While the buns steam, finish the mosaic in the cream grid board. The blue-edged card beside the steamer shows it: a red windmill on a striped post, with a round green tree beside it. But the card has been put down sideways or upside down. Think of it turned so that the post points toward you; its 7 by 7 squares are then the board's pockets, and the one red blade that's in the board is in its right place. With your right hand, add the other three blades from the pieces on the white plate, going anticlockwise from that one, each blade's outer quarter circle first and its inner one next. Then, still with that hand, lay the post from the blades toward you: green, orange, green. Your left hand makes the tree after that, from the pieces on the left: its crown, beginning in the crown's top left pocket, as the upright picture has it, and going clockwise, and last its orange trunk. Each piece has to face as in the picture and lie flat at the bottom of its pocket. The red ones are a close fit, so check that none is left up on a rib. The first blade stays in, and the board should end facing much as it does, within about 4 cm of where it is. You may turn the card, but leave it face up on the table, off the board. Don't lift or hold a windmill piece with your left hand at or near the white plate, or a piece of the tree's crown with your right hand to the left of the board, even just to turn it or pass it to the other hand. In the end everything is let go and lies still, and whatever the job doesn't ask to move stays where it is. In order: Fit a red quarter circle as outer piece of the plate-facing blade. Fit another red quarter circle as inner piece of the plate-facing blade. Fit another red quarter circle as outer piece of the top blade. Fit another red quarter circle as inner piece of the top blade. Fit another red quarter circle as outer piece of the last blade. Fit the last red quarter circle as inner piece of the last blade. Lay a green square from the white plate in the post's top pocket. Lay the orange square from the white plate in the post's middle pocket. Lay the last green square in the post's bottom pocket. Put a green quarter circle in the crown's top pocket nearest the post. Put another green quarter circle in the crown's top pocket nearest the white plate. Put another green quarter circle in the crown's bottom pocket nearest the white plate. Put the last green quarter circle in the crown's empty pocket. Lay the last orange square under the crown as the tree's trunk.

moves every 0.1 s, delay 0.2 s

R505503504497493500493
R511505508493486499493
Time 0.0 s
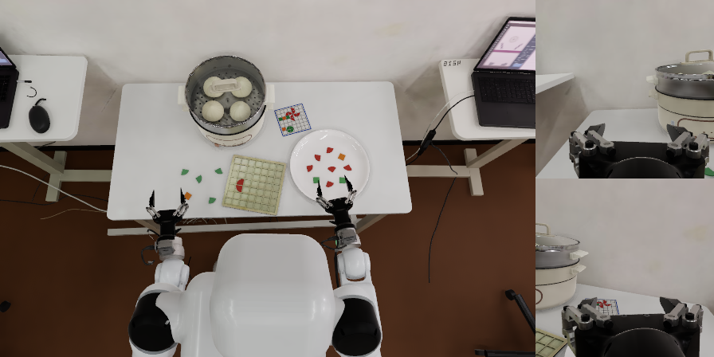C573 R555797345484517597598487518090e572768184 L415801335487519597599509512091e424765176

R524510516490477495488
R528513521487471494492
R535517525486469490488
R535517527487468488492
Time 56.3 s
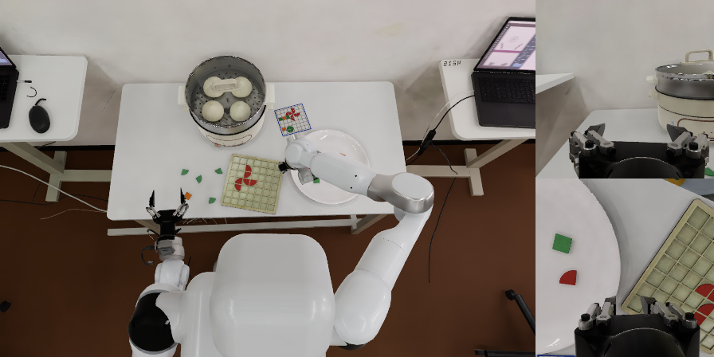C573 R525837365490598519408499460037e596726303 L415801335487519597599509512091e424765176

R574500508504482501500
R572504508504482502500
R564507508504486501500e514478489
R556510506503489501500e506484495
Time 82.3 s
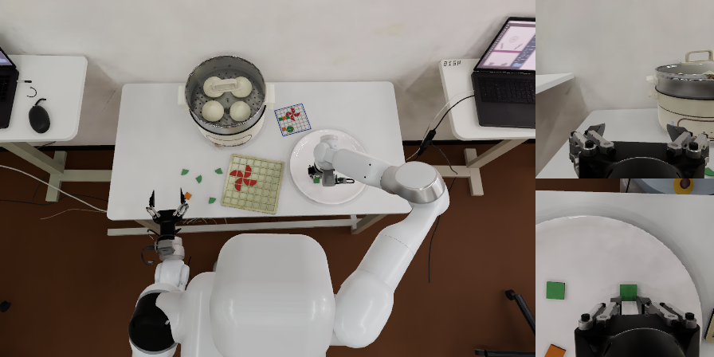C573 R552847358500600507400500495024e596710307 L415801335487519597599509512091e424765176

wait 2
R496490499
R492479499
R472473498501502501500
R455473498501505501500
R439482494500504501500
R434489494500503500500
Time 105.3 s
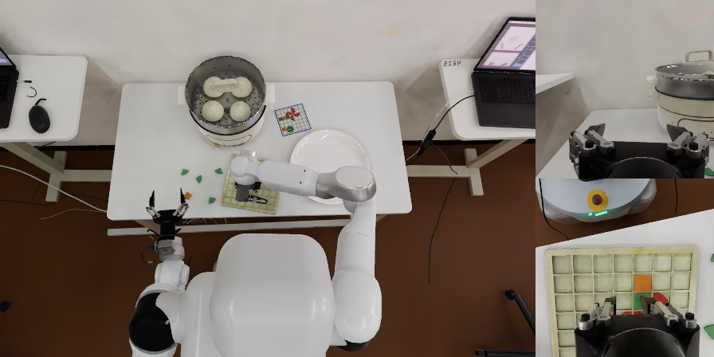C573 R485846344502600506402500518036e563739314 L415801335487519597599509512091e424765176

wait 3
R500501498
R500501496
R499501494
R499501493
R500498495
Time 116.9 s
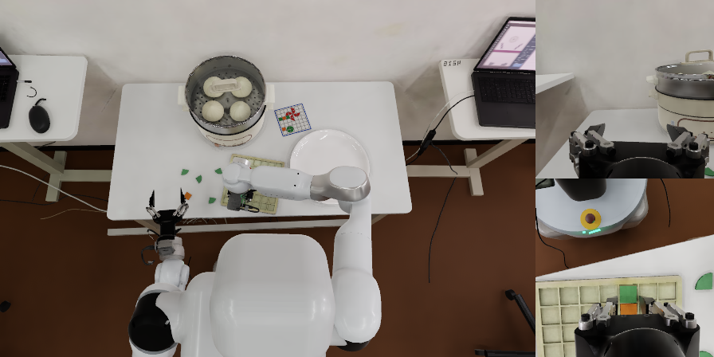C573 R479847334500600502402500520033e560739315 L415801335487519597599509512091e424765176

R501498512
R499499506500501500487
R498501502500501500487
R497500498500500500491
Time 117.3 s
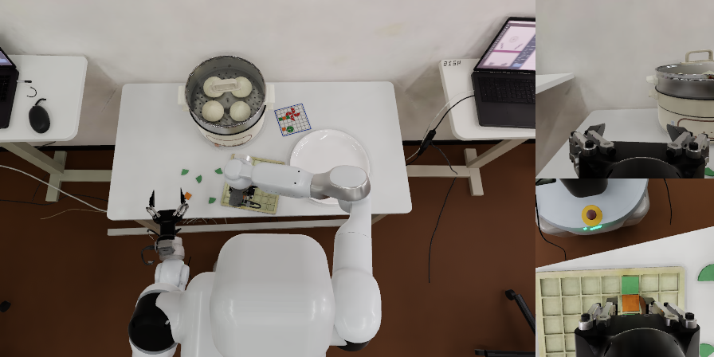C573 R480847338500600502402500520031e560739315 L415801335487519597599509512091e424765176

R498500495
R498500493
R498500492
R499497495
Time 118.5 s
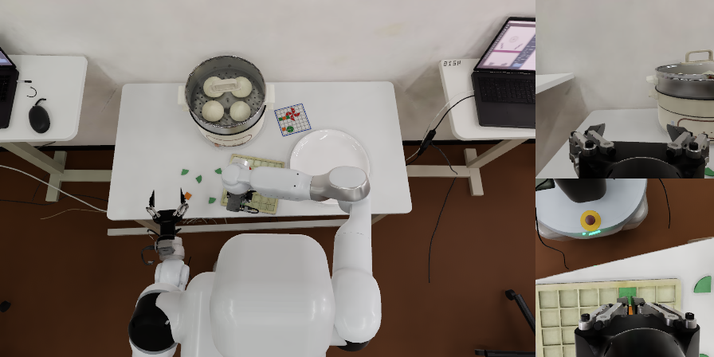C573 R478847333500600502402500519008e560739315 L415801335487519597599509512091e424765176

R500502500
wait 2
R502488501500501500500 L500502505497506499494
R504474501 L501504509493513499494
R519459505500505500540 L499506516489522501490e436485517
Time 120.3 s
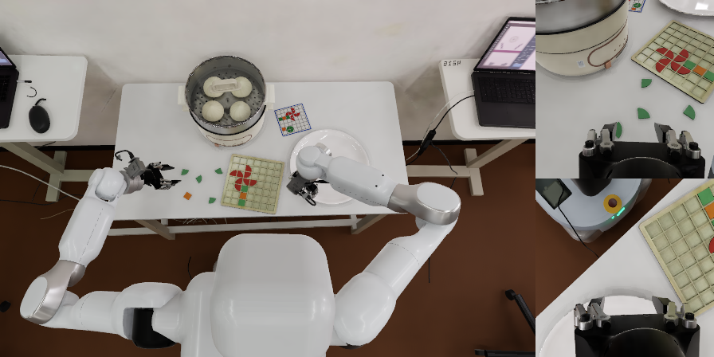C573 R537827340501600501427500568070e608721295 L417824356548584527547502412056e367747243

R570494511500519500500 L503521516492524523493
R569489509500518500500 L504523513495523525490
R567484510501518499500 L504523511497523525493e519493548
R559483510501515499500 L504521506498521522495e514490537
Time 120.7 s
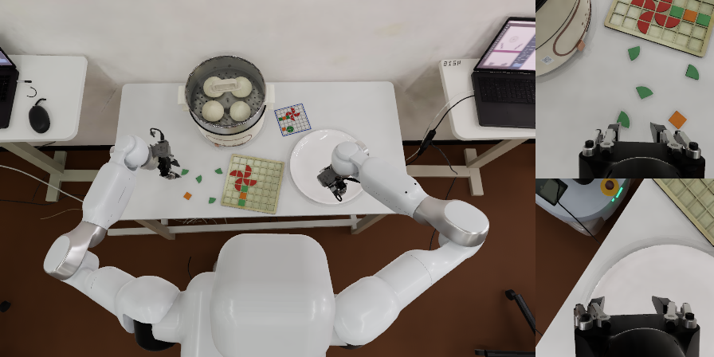C573 R563826342501600500445501583070e619717282 L417833362521598504513501401044e374749268

R550485509501513500500 L502518505500518520500
R536488507500510500500 L502515502501513515500
R527491505500507500500 L503512500501510511500
R512494504501503500500 L501505500501506506500e502493508
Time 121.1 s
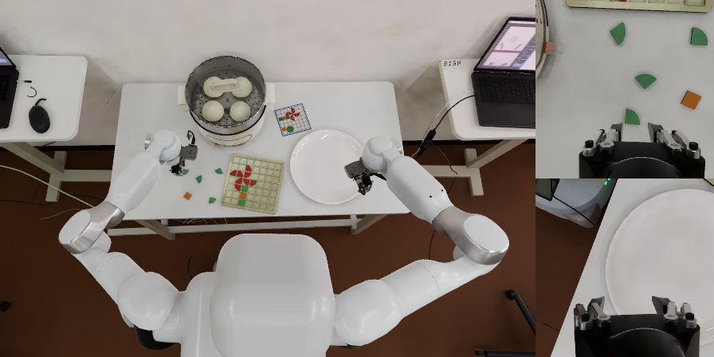C573 R584821345502600500461501592070e624713273 L419841365491600501486500401039e381747282

R505496502 L503501499e499493505
R500497502 L499498501
R499497502 L498499501
R500498502
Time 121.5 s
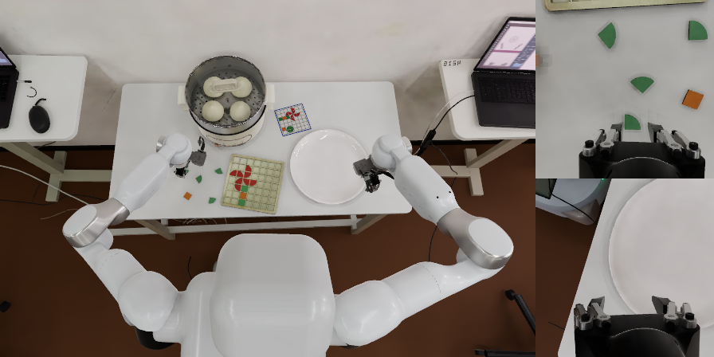C573 R588820346502600500465501594070e625713271 L420843364484599503478500402038e382747285

R500498501
hold
hold
hold
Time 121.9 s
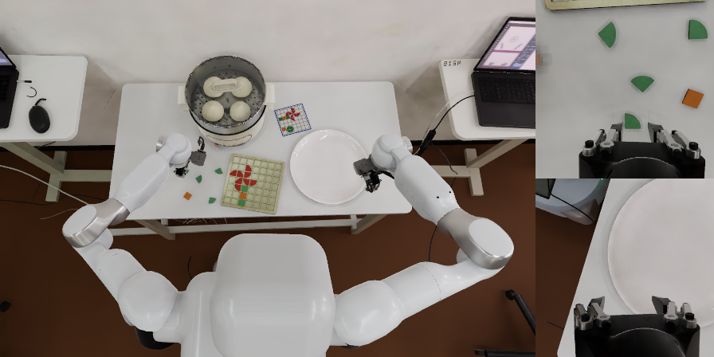C573 R588819346502600500465500594070e625712271 L420843365484599503478500402038e382746285

hold
L497500501
L495501503
L493501504500499500500
L495501503
L498502502e499491506
L499504502e499489507
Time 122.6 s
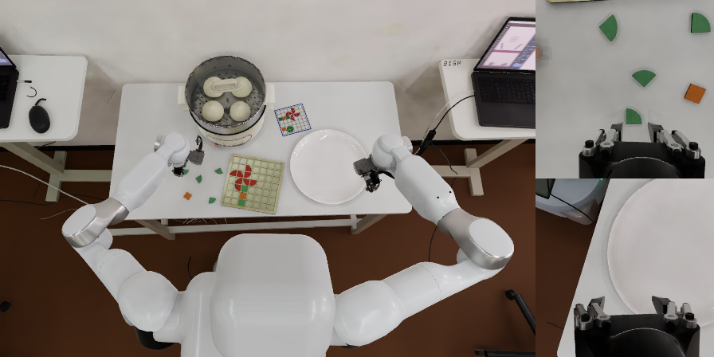C573 R588819346502600501465500594070e625712271 L417844366483599503479500402038e382746285

L496505501
L497507499
L500507499
L501508498
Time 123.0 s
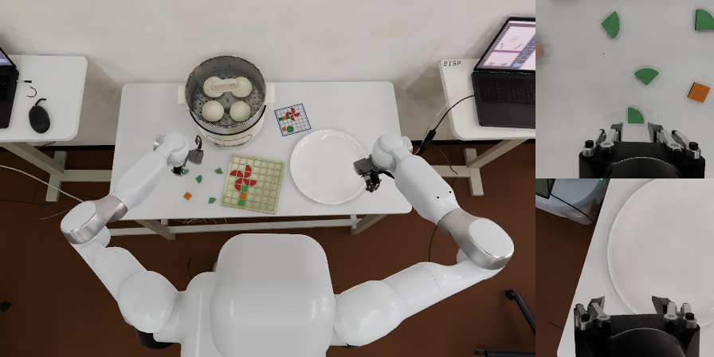C573 R588819346502600501465500594070e625712271 L417845367484599504479500402038e382744286

L503507498
L502505498e501494505
L503504499e500493506
L499502500
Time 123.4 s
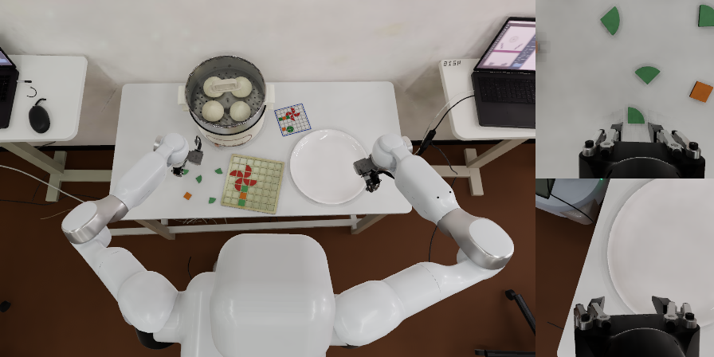C573 R588819346502600501465500594070e625712271 L417847366484599504479500402038e382744287

L499502500
L500503499
L501503499
L501503499
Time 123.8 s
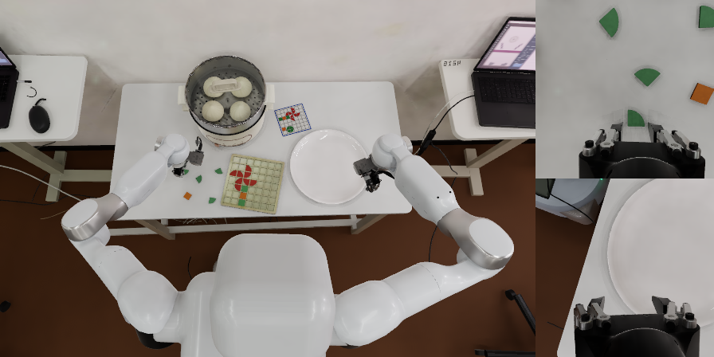C573 R588819346502600501465500594070e625712271 L417848366483599504479500402038e382742288

L502504499e501496504
L502505498e501495505
L501503499
L501504498
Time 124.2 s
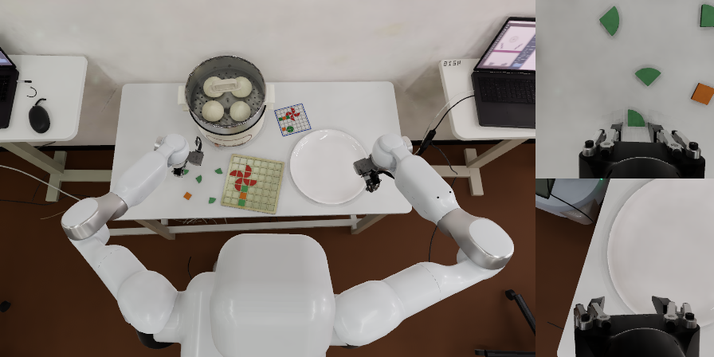C573 R588819346502600501465500594070e625712271 L417848367484599504479500402038e382742288

L500500500
hold
hold
hold
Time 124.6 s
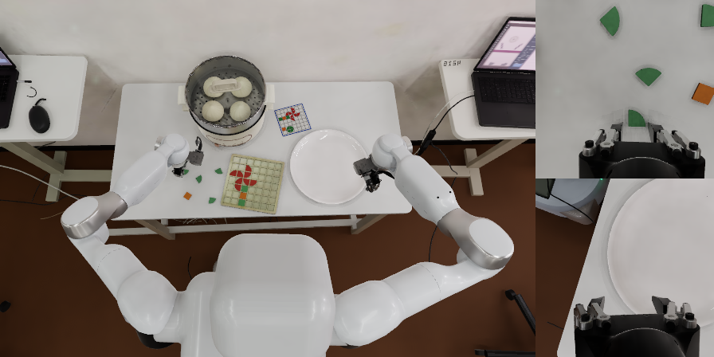C573 R588819346502600501465500594070e625712271 L416848367484599504479500402038e382741289

hold
L503499498
L504497497
L504499498
L501502499
L500503499
L500504499
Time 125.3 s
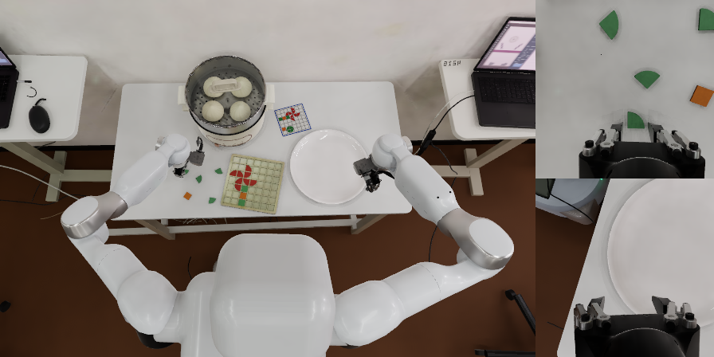C573 R588819346502600501465500594070e625712271 L417848366484599503479500402038e382741289

L500503499500499500482
L501502499500499500482
L501502499500500500487e500497502
L501502499e500497502
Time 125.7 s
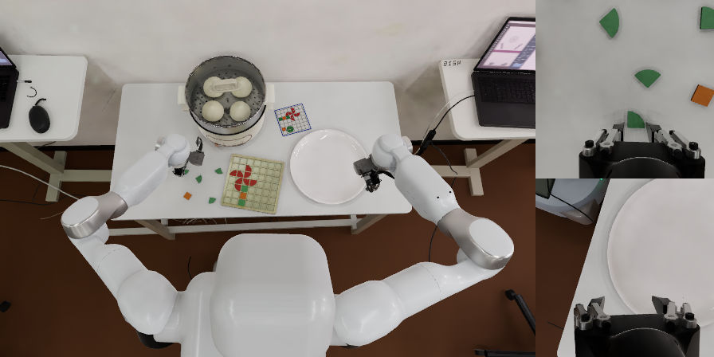C573 R588819346502600501465500594070e625712271 L417848366483599503480500402029e382741289

hold
hold
L500501499499500500507
hold
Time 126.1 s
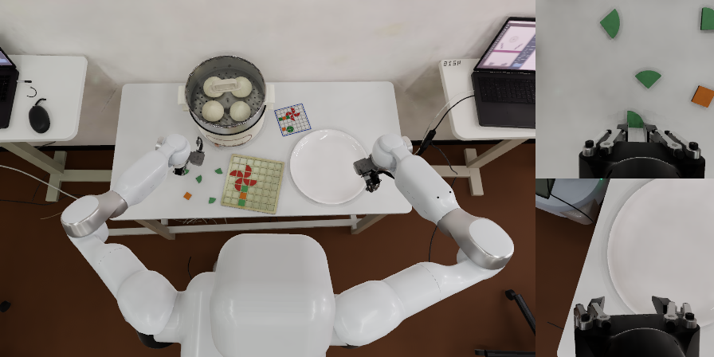C573 R588819346502600501465500594070e625712271 L417848366484599504480500402024e382740290

hold
hold
hold
hold
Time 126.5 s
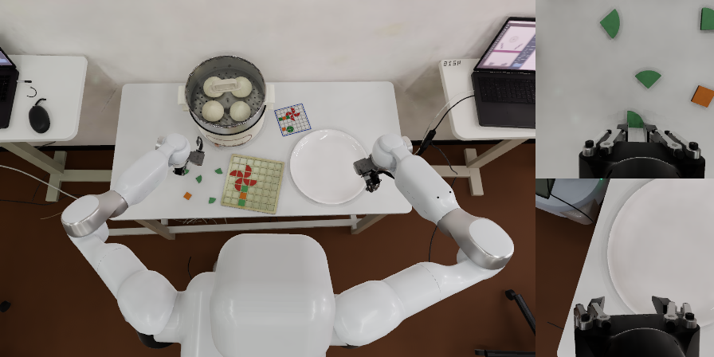C573 R588819346502600501465500594070e625712271 L417848366484599503480500402024e382740290

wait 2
L505494497500505500500
L510486496500510500500
L521483495500521500500
L529484495501530500500
L535490491500534499500
L535493491500535499500
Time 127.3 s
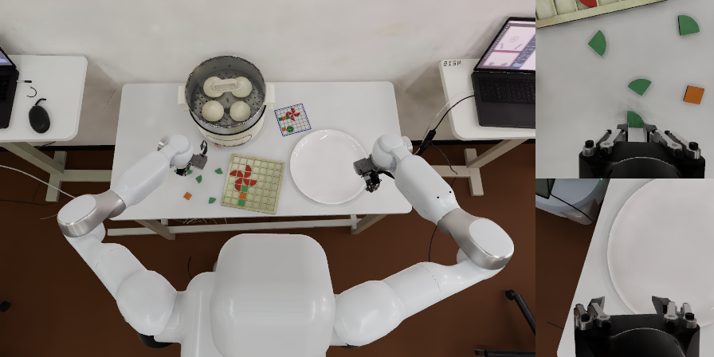C573 R588819346502600501465500594070e625712271 L423844365484599507459500409024e381737290

L533494492500535500500
L534495492500534500500
L536497493501534500500
L537497492501535500500
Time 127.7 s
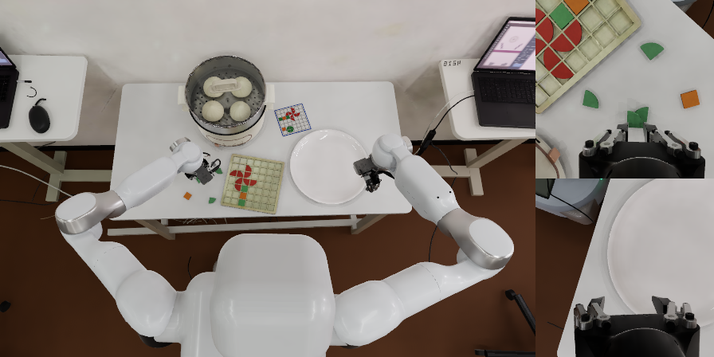C573 R588819346502600501465500594070e625712271 L437842360490599512420499440024e381734291

L536498491500535500500
L536498492500535499500
L536498492500535499500
L535498492500534500500
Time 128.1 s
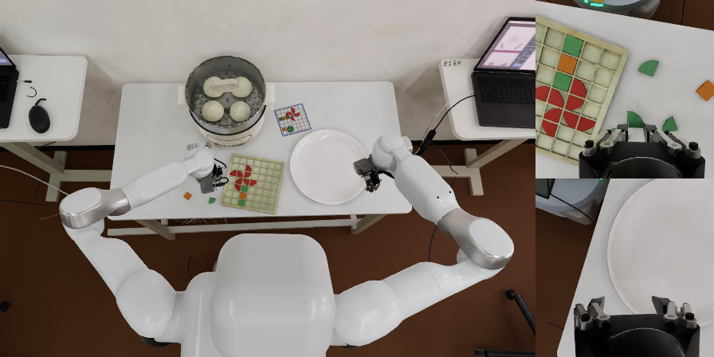C573 R588819346502600501465500594070e625712271 L451841356497599516401500487024e383733295

L536498493501534500500
L536499493501535500500
L534499491501535499500e518477524
L534499492502534499500e523465530
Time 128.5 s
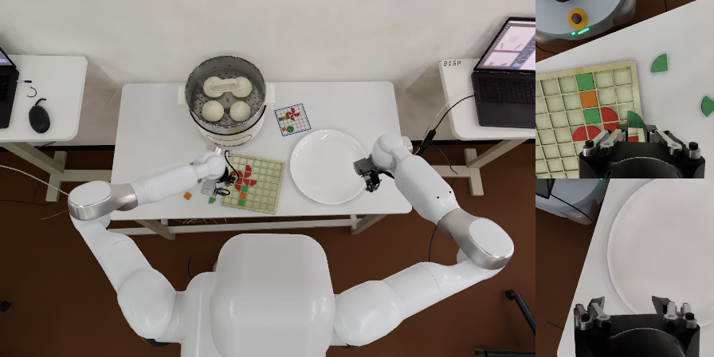C573 R588819346502600501465500594070e625712271 L465841352506599516407500537024e388730300

L529498495503534500500
L531500493502534499500
L531501493500534500500
L532501495500534501500e547467530
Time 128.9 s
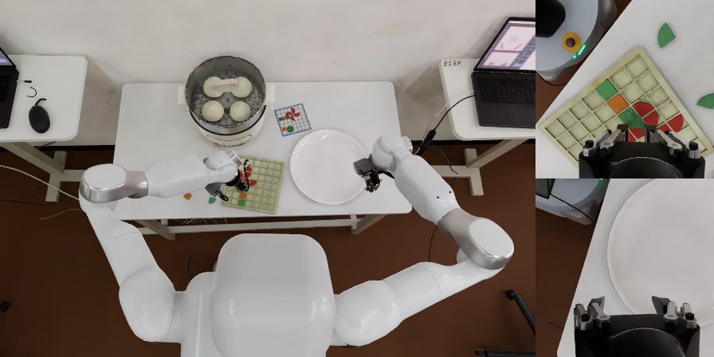C573 R588819346502600501465500594070e625712271 L480841348516598513437500578024e398721310

L532501497500534503500e558463531
L527501498501534505500
L524503499501528503500
L522504499501524502500
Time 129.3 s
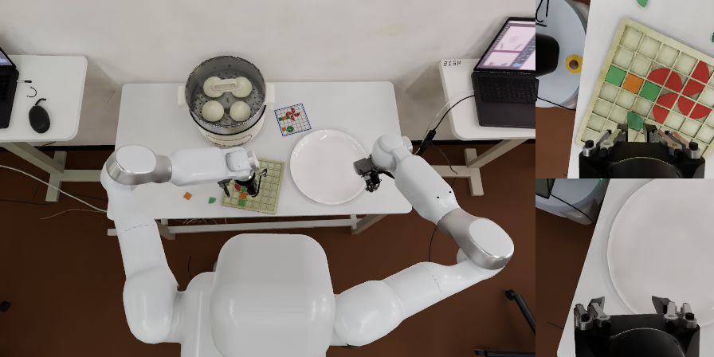C573 R588819346502600501465500594070e625712271 L493842343519598503482501598024e415711320

L514507500501517501500e529497506
L511507501501512500500
L503505502500505501500
L502501501
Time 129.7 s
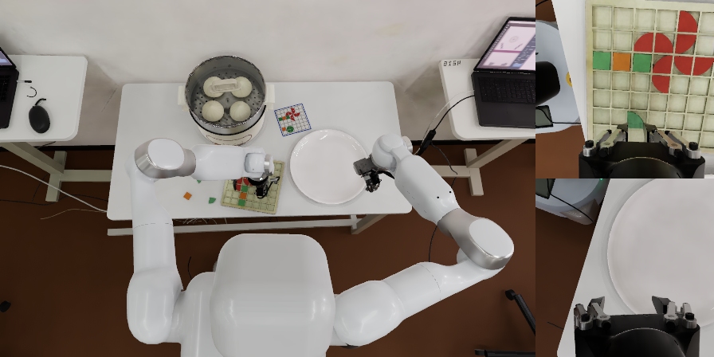C573 R588819346502600501465500594070e625712271 L501844342517598498514500599024e430708324

hold
hold
hold
L502502501500497500500
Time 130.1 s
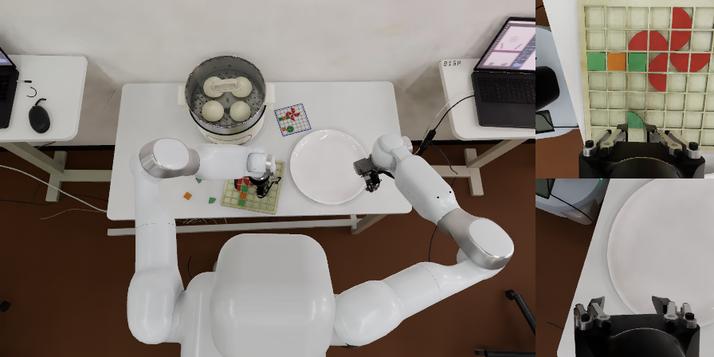C573 R588819346502600501465500594070e625712271 L501845342516599497516500599024e432708324

L502504503500495500500
L503504503501496499500
L502502503
L500501501
L500501500e495507499
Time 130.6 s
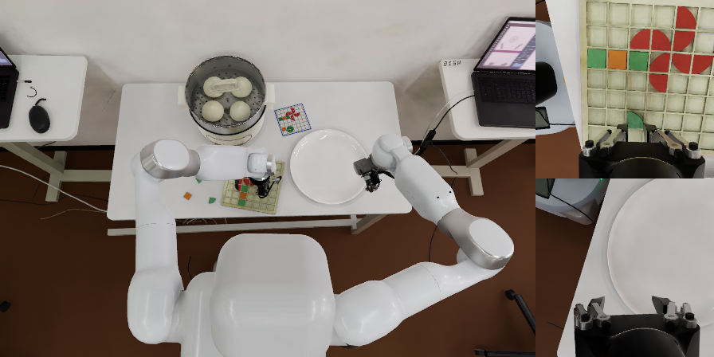C573 R588819346502600501465500594070e625712271 L502846343516599499512499599024e432710324

L500502500e494508499
L501502499
L501501501
L500501501
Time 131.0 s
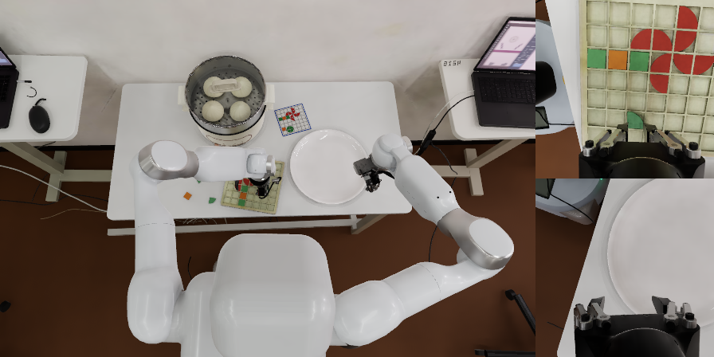C573 R588819346502600501465500594070e625712271 L502847343517599499511499599024e431712324

L500502501
L500502501
L500502501
L500503502
L500500500
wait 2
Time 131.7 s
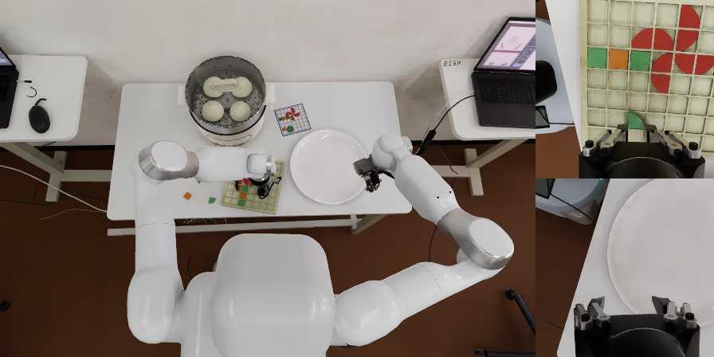C573 R588819346502600501465500594070e625712271 L502848342517599498511500599023e431713324

hold
hold
L500498501499501500500
L499497503499502500500
L499497504
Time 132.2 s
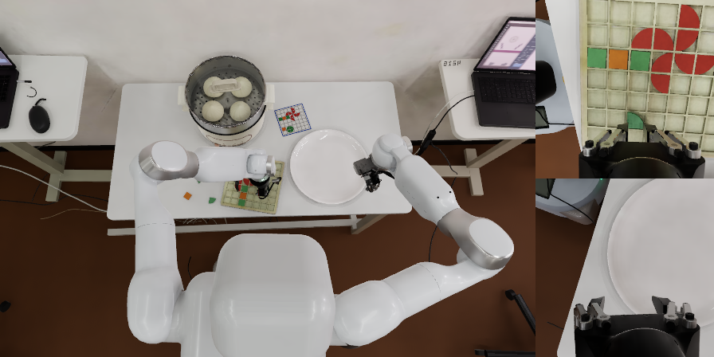C573 R588819346502600501465500594070e625712271 L502848342517599498511500599023e431712324

L500498504
L501499502501500500515
L501499502501500500515
L500499502500500500511
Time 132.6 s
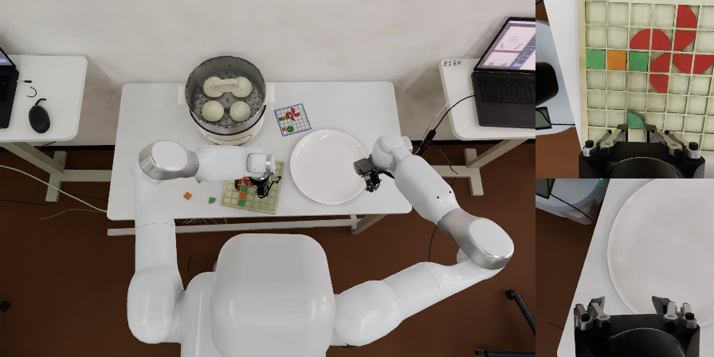C573 R588819346502600501465500594070e625712271 L501847343517599497513500599025e431712324

hold
hold
hold
hold
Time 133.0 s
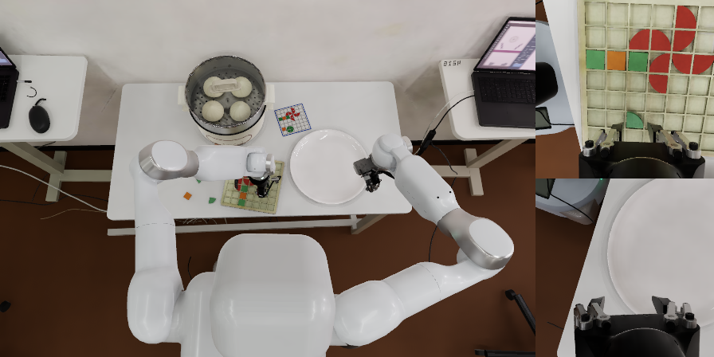C573 R588819346502600501465500594070e625712271 L501847343517599497513500599037e431712324

L500500497
L500500493
L499500491
L498500492
L498499497
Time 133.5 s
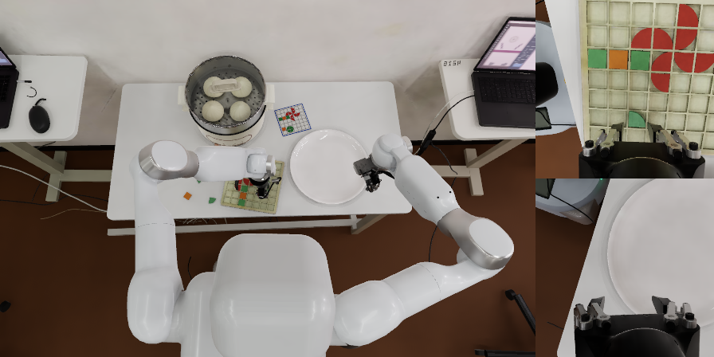C573 R588819346502600501465500594070e625712271 L502847342517599498513500599037e431712324

L497498502
L492498503e490502498
L486499504e486501497
L484502493
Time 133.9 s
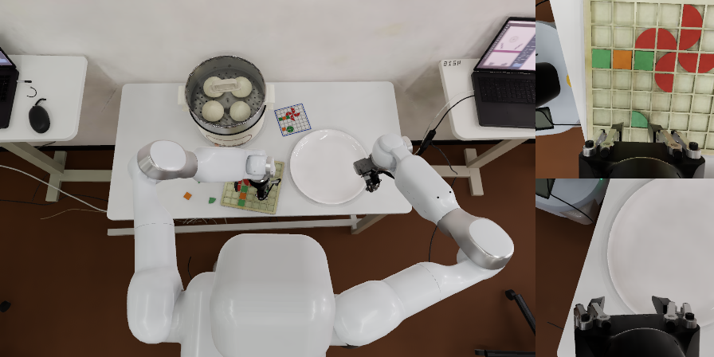C573 R588819346502600501465500594070e625712271 L501846341517599498513500599037e429711324

L486503484
L494502486
L503500491
L508500495
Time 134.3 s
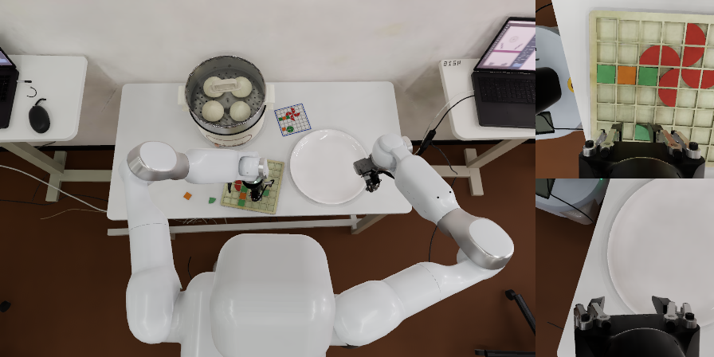C573 R588819346502600501465500594070e625712271 L496847339517599498513500599037e425712323

L510500495
L506499497
L503497498
L504497503500500500479
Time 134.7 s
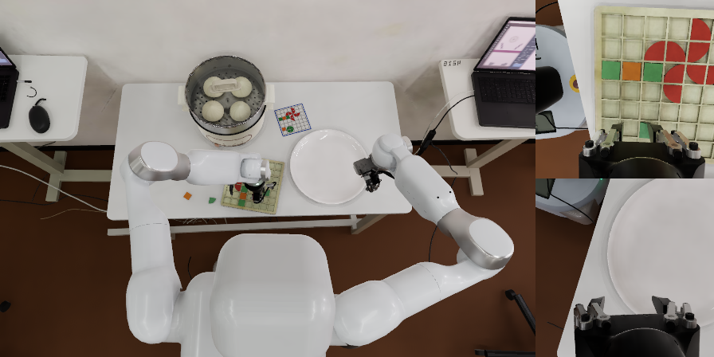C573 R588819346502600501465500594070e625712271 L497847338517599498513500599037e425712323

L506498508500500500479
L506499511500500500485
L503500508
L502501506500500500493
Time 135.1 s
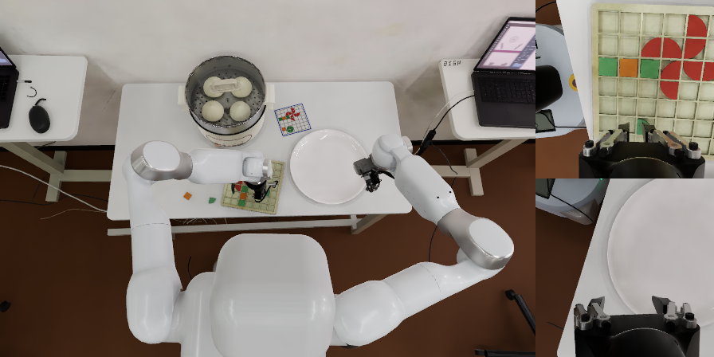C573 R588819346502600501465500594070e625712271 L499846339516599498513500599019e427712323

L503502505500500500493
L503503505500500500495
L502506501
L501507500
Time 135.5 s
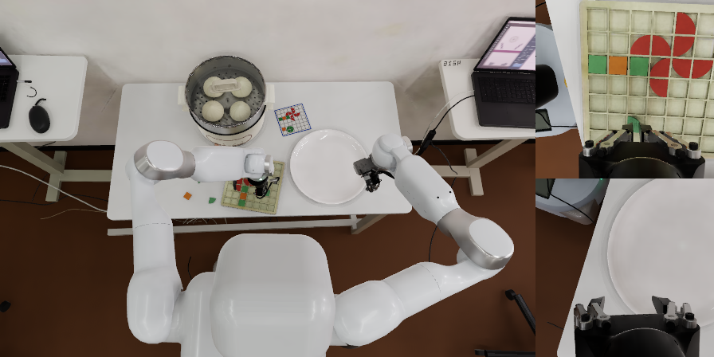C573 R588819346502600501465500594070e625712271 L500846342516599498513500599011e429712323

L500505498
L499504498
L499503498
L499503498
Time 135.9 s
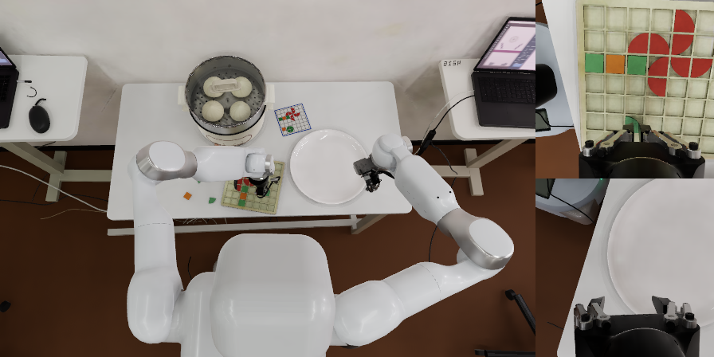C573 R588819346502600501465500594070e625712271 L501847343516599498513500599010e429713323

L499503498
L499503498
L499503498
L499503498
L499499498
L499494498
L501492498499500500528
L503491499500500500528
L503494499500500500520
L502497498500500499506
hold
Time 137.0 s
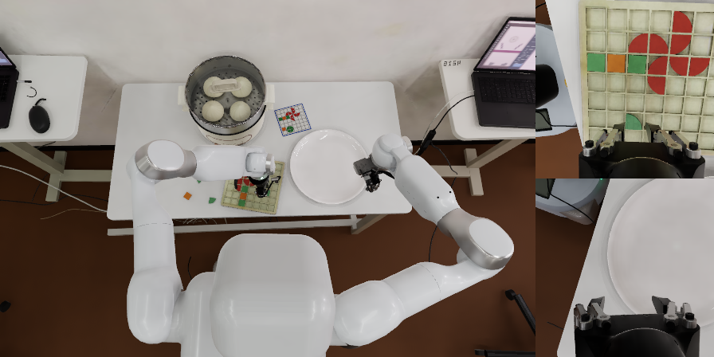C573 R588819346502600501465500594070e625712271 L501845343516599498513500599034e429711324

hold
hold
hold
L486503502499499500472
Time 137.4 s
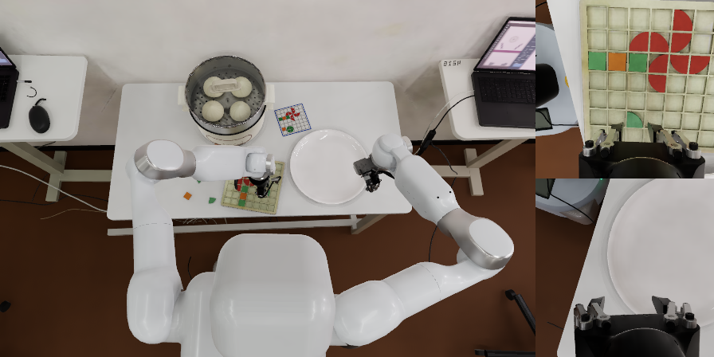C573 R588819346502600501465500594070e625712271 L501844342516599498514500599038e429711323

L472506504499499500472
L475506504500500501480
L475502503
L471500502
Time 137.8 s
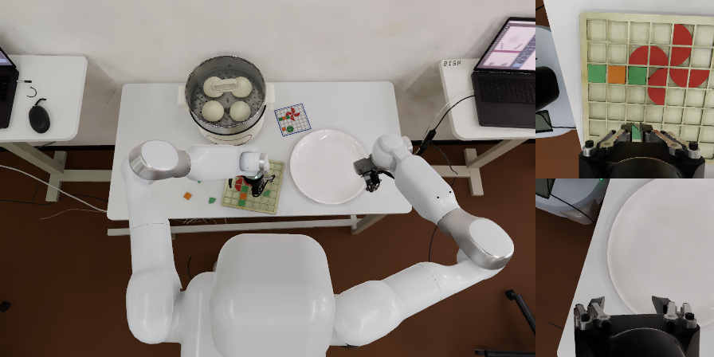C573 R588819346502600501465500594070e625712271 L495845344517599498513500599012e425710323

L460501505
L465501504
L477500502
L481500501
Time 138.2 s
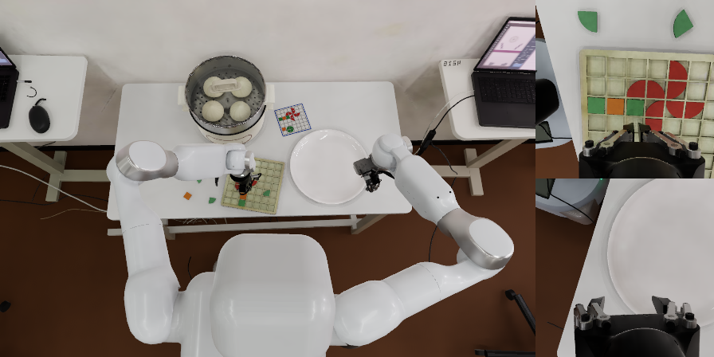C573 R588819346502600501465500594070e625712271 L484846346517599498513500599009e418708321

L483500501
L483501501
L486501501e489502496
L489500500e491502496
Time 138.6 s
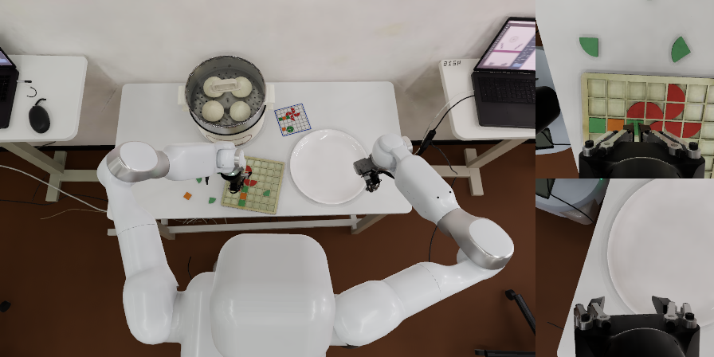C573 R588819346502600501465500594070e625712271 L476846347517599498513500599009e414707320

L492500499
L496503498
L497506499
L498508499
